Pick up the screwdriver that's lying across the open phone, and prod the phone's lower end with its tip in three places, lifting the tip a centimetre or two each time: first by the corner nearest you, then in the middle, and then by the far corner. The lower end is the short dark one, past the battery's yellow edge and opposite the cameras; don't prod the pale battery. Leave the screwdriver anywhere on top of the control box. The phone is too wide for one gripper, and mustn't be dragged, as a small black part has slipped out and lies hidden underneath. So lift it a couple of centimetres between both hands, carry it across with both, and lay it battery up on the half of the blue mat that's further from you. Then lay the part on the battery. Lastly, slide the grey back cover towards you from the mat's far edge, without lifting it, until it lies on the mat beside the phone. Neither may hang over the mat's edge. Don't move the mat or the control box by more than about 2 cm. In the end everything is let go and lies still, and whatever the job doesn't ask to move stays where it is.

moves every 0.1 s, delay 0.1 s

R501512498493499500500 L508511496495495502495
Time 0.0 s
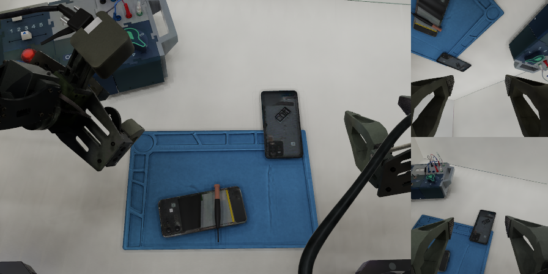C563 R549599313473552581404495472069 L468614319531584544431488572068

R502524495485499500500 L515521492490489503495
R503533495479500501492 L524526488488487504492
R501535494477499502492 L527525489488487505494
R500533493477498503491 L527525490488487505492
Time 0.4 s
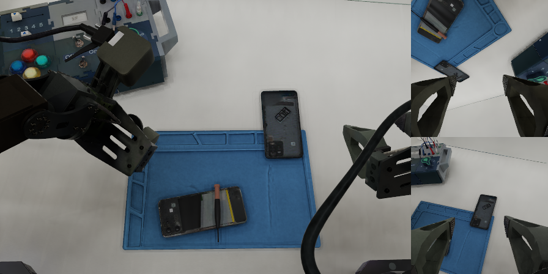C563 R550610311473568569404490473062 L473623315521591535421495561060

R501532493477498502495 L527525490488487505494
R501531494478498502493 L527525490487486504492
R500531494478497502495 L528525490487486504494
R500530495479497502493 L528525489487485504492
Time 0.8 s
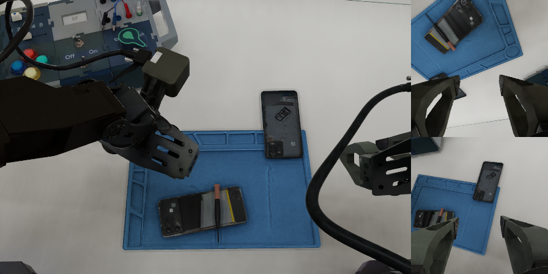C563 R551623308471584546405480476053 L481634311510597521411499546050

R501530495479497501495 L528525489487485504494
R501530495479497501493 L528525488487485504492
R501531495478497501495 L529525488487485503494
R502531495479497501493 L529525487486485503492
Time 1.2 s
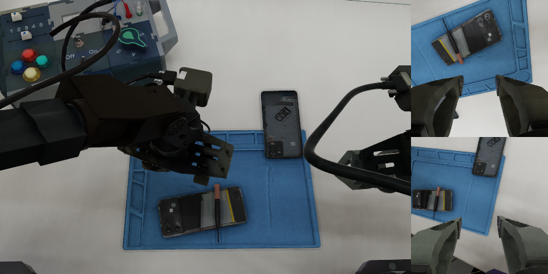C563 R552635306469593521406473481045 L489645307501600506404500527040

R502531494479497501495 L529524488486484503494
R501518498487498501500 L521513492492490502500
R501516498489497501495 L518511493494492501495
R501516498488497501495 L519512493494493501495
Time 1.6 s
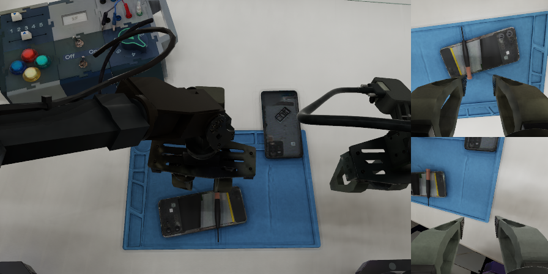C563 R552645304468595500406468486039 L496654304498600492401499513033

R502517498488497501500 L518513493493492501500
R501509500493498500500 L514506495496495500500
R500508500494498500495 L510504497498497499500
R500507500494498500495 L508505498
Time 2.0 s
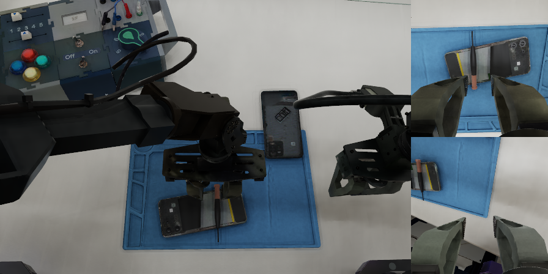C563 R553651303468594488406466489034 L499659303496599485400497505030

R500507499494498501500 L507505498
R500506499496498501500 L507504499
R500505500497498500500 L507502499
R500504500497498500500 L506502499500500499500
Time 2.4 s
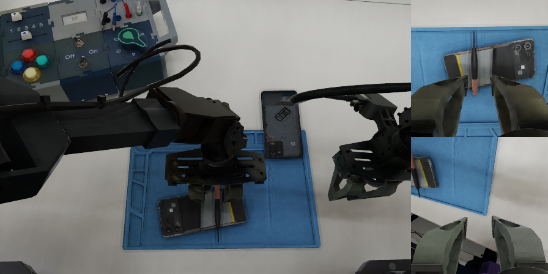C563 R553654302467592480407465491032 L500663303497599485400497504030

R500504501497498501500 L506502499
R500504500496498501500 L507502499
L507498500
R500498501 L507495500
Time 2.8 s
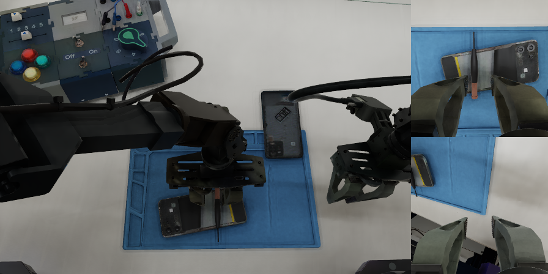C563 R553657301467591476407464493032 L500666302496599484400497504030

R499497502 L507493500
R500497502 L507493500
R500497502 L505494499
R500497502 L504495500
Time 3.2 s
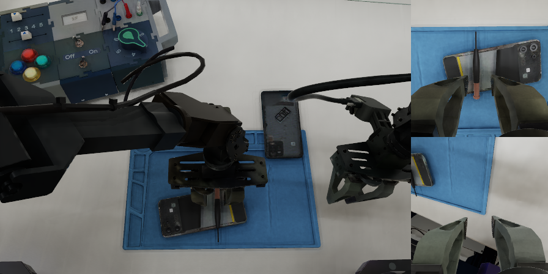C563 R553657302467591475407464492032 L501666302497599484400497504030

R499497501 L503495501
R499498501 L502495501
R500498501 L502496501
L501498501
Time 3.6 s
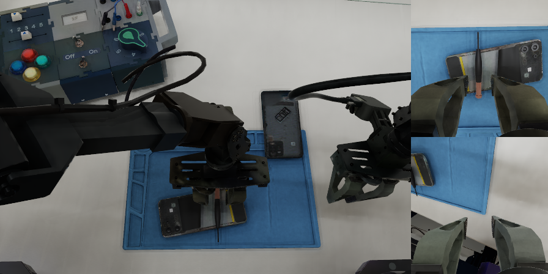C563 R553656302467591475407464492032 L501665302498599485400498504030

hold
hold
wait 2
L499512498
L499524497
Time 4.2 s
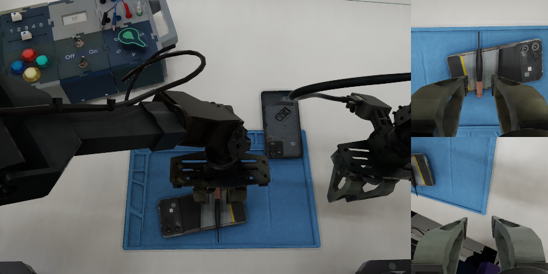C563 R553656302467591476407464491032 L502664303498599485400499504030

L497526495
L495524493498501503500
L493518494498501503500
L494514494498501503500
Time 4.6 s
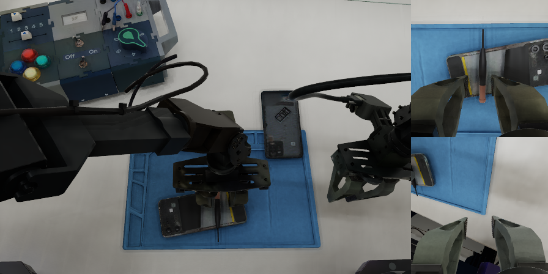C563 R553656302467591476407464491032 L502670302499599485400499504030

L495510495
L495509496
L495508496
L495508496
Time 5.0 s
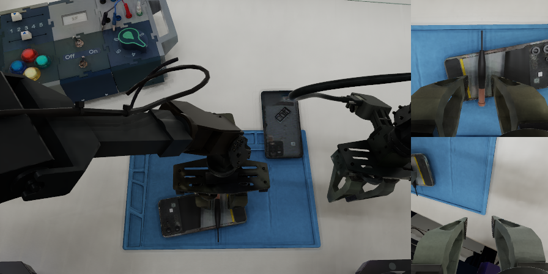C563 R553656302467591476407464491032 L502671302498599485400499504030

L496506497
L497504498
L498503498500500500470
L499501499500500500470
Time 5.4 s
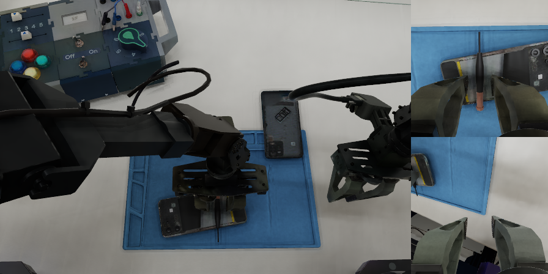C563 R553656302467591476407464491032 L502672302497599484400498504016

L499501499500500500484
L499500499500500500490
L499500500500500500490
L500500500500500500490
L501487501503499500490
L501474502505499501490
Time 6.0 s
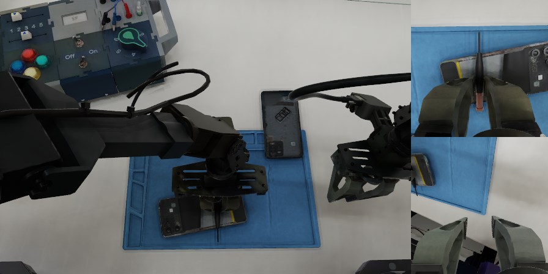C563 R553656302467591476407464491032 L501672301497599485400497504011

L506472505513498501490
L510477510519497500490
L512484510523497499490
L512486511524497499490
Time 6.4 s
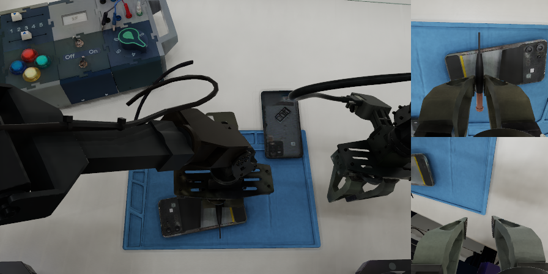C563 R553656302467591476407464491032 L503666302494600503400494499011

L513486513524497500490
L513486513524498500490
L512486513524498500490
L512487513524498500490
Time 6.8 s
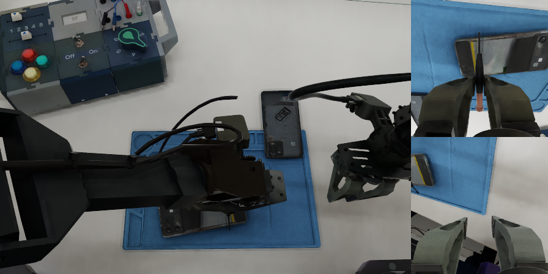C563 R553656302467591476407464491032 L507663305492595530401494492011

L511487513524498501490
L510490512524498502490
L508492510516499501490
L507494507508500501490
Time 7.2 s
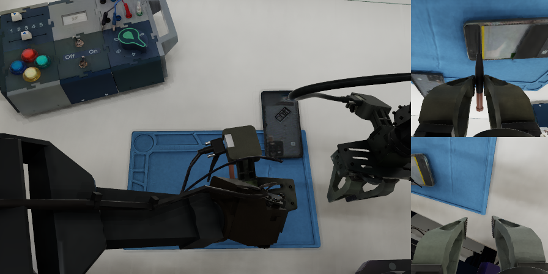C563 R553656302467591476407464491032 L509661307489585552401495488011

L505495506
L503497505
L503497504
L504497504
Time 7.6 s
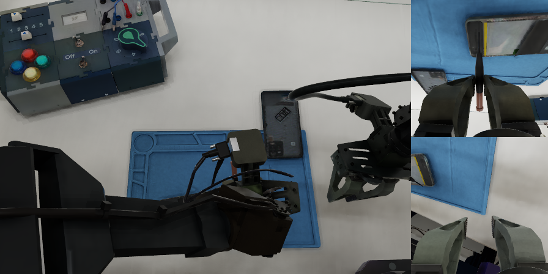C563 R553656302467591476407464491032 L510660307488584553401494488011

L502498504
L502499503
L500499502
hold
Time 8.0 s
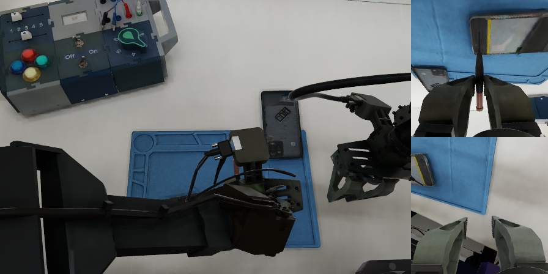C563 R553656302467591476407464491032 L510660308489583554401495487011

hold
L499506501
L499512502
L500515501
L499515500
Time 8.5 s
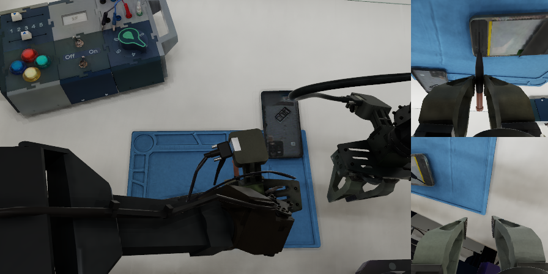C563 R553656302467591476407464491032 L510663308489583554401495487011

L499510499
L499506499
L499496500
L499488500
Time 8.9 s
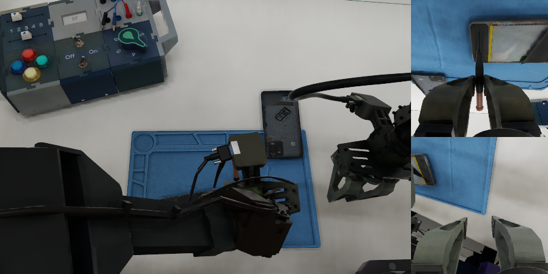C563 R553656302467591476407464491032 L510665309489583554401495487011

L497485507
L498483513
L498489517
L499494517
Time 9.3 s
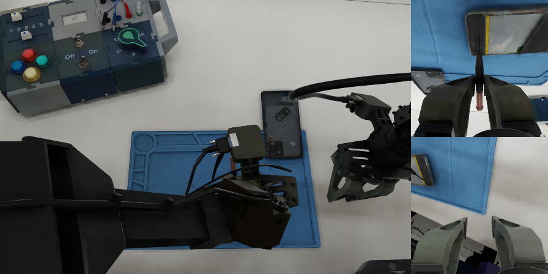C563 R553656302467591476407464491032 L509662312487583554401493486011

L501500511
L503504505
L502509501
L502512499
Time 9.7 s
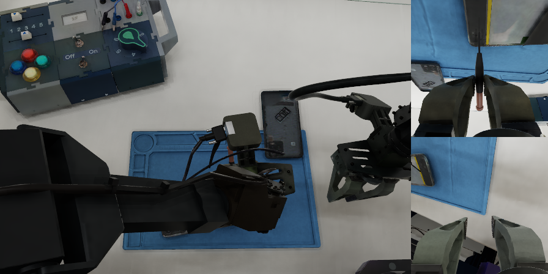C563 R553656302467591476407464491032 L509663315488583554401495486011

L501509499
L501505499
L500496499
L500487499
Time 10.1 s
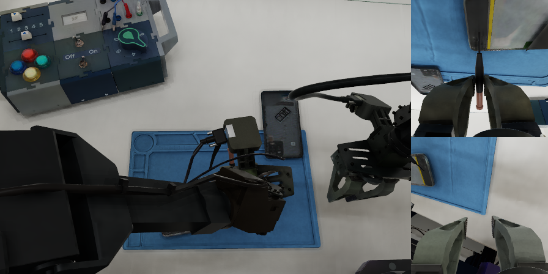C563 R553656302467591476407464491032 L509665315488583554401495487011

L499484505
L500482512
L499487517
L499494518
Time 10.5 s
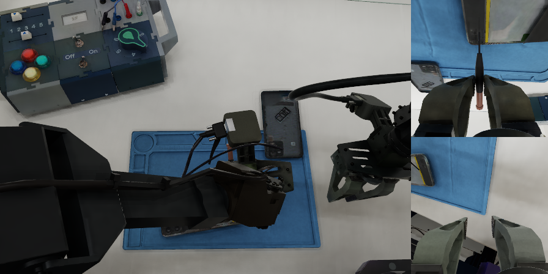C563 R553656302467591476407464491032 L508662318487583554401493487011

L501500511
L502506505
L502510500
L502513499
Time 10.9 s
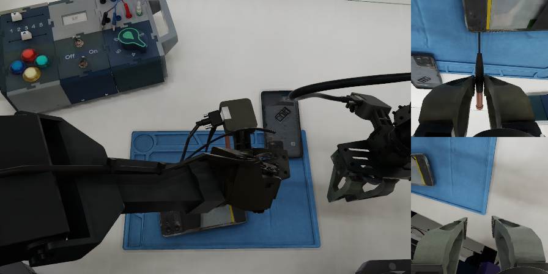C563 R553656302467591476407464491032 L507664321488583554401495486011

L501509499
L501506499
L501489499
L501475498
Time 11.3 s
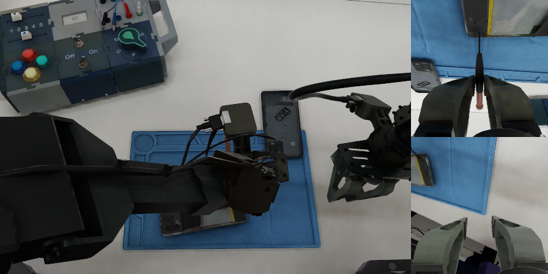C563 R553656302467591476407464491032 L507665321488583554401494487011

L502475499
L503482500
L503491499
L503493499
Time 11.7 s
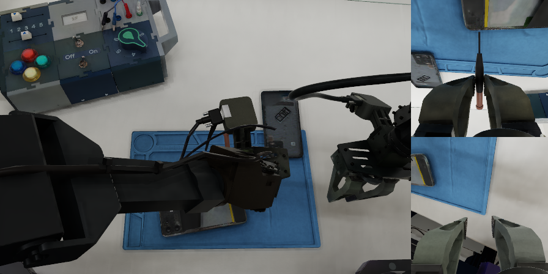C563 R553656302467591476407464491032 L507661321487583554401493486011

L503492500
L503492500
L503494500
L502497499
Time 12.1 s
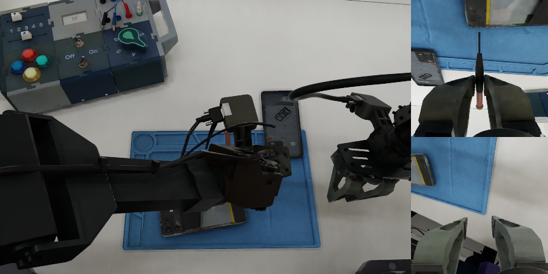C563 R553656302467591476407464491032 L507660321488583554401495486011

hold
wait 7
L488496505496499499490
L478490512493498498490
L467488517490497498490
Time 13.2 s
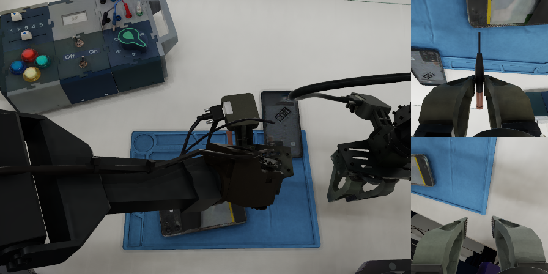C563 R553656302467591476407464491032 L507657322490585551401496489011

L460489520489495498490
L460490518489495498490
L462490516489495498490
L463491516489496498490
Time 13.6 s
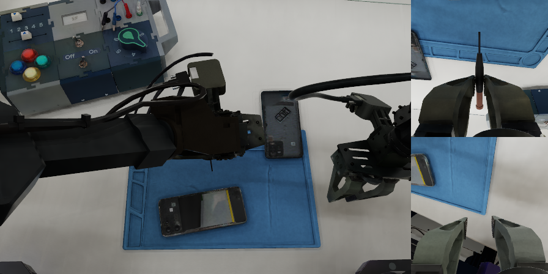C563 R553656302467591476407464491032 L494651329491591540401496486011

L462492516489496498490
L462493517490496498490
L462494517490495498490
L463495517491496499490
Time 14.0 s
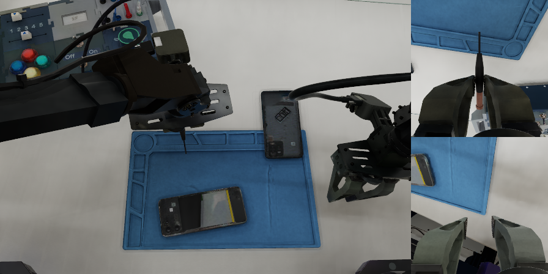C563 R553656302467591476407464491032 L482647335492595529401497484011

L464495519491496498490
L467494522492496497490
L467494524493496497490
L466495524494496498490
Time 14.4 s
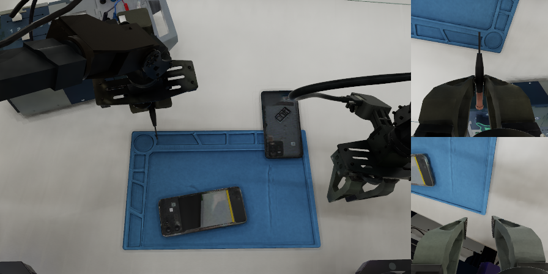C563 R553656302467591476407464491032 L469645341493598519402496483011

L467496524494496498490
L467498525494496498490
L467501525494496498490
L466503525494497499490
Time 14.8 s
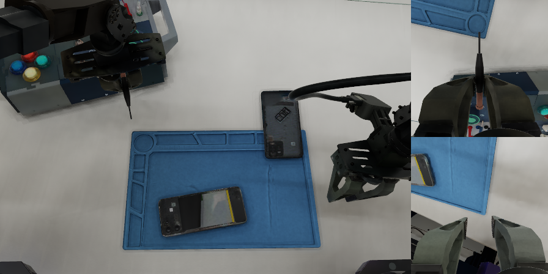C563 R553656302467591476407464491032 L458642349495599513402497481011

L466504524493497499490
L466504525493497499490
L465504525493497499490
L466504524494497499490
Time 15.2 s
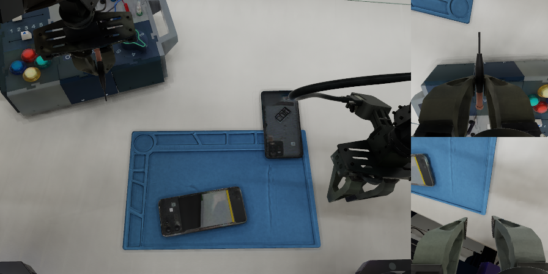C563 R553656302467591476407464491032 L447641357496600506402497480011

L465503525494497498490
L466504525494497498490
L465505525494497499490
L467510526495497499490
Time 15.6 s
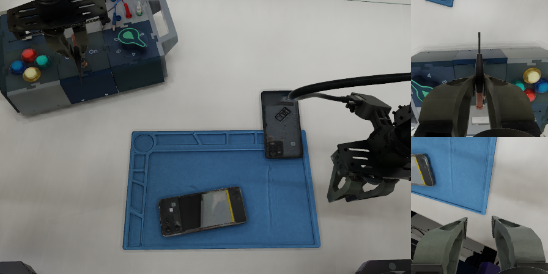C563 R553656302467591476407464491032 L435640365497600500402497478011

L469516525495497499490
L475526523496497499490
L481534520497498499490
L489534513
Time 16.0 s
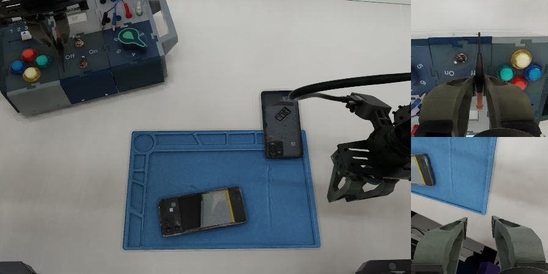C563 R553656302467591476407464491032 L426646373498600495403496477011

L494530508
L496519505
L497511503
L498507502
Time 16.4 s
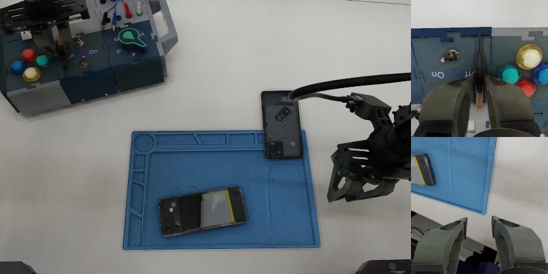C563 R553656302467591476407464491032 L426652374498600494403497477011

L498506502
L497505502500499500514
L497504501500499500512
L497503501500499500509
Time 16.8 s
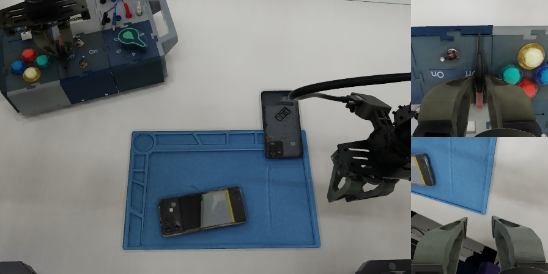C563 R553656302467591476407464491032 L426653375498600495403497477021

L498502500
L497502499
L498502499
L498495499
L498488499
L499470499
L501455501
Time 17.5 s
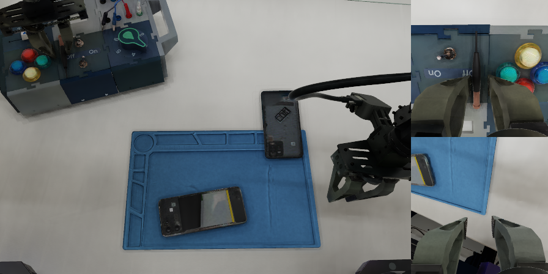C563 R553656302467591476407464491032 L424652374498600492403496476021

L503459503
L503471503504500500500
L503483502503500500500
L503486502
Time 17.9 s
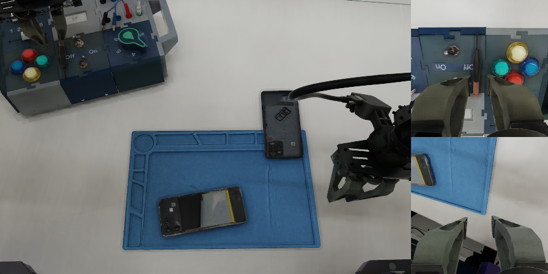C563 R553656302467591476407464491032 L424645374498600492403496476021

L503486502
L503487503
L503489502
L502493501
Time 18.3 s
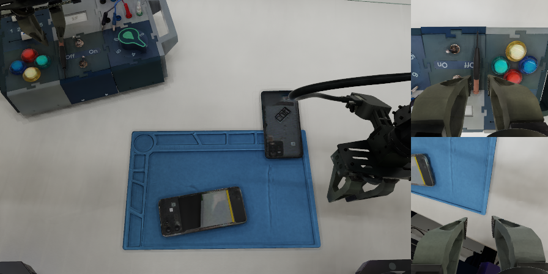C563 R553656302467591476407464491032 L424642375498600494403497475021

L502496501
L502498501
hold
hold
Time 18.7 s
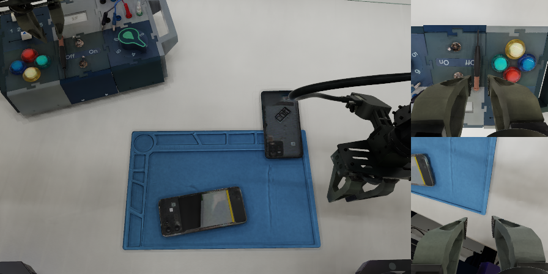C563 R553656302467591476407464491032 L424641375498600494403497475021

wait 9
R494501501 L507503488501501499500
R489502502 L514505477
R484504501 L520506469501502498500
R482505501 L523508465501502497500
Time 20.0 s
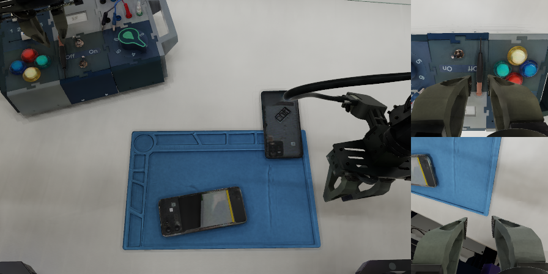C563 R550656302467591476407464491032 L428642370499600496403498477021

R482506502 L522509463500501497500
R482506501 L521510462500501498500
R482506502 L520510462500501498500
R482506503 L521511462500501498500
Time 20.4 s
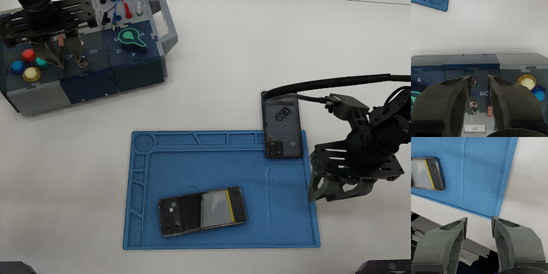C563 R544658302467591476407464491032 L436643358502600499402501479021

R482506503 L521511463500501497505
R482505503 L520513462500501497505
R482505504 L520514461
R482505504 L520515461499501498500
